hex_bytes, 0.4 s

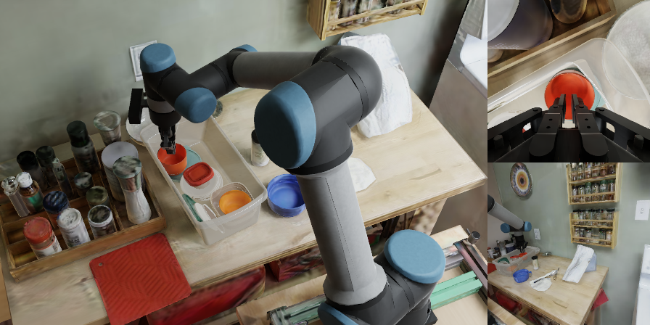R -182 1106 943, 0 100 -1, -1 1 100, 9. Camera 1201, 0 78 63, 100 0 0

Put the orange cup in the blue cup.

80A8018998018007E5E4E
